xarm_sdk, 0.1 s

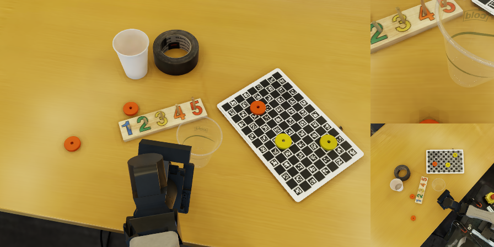R 404 62 18, 72 -8 -69, -11 -99 0, 54. Camera 142 6 755, 50 4 -86, 6 -100 -1
arm.set_servo_cartesian([404.2, 62.5, 18.3, -179.9, -46.0, -6.3])
arm.set_gripper_position(618)

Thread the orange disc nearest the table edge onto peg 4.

arm.set_servo_cartesian([400.4, 61.7, 14.8, -179.8, -45.5, -6.7])
arm.set_gripper_position(611)
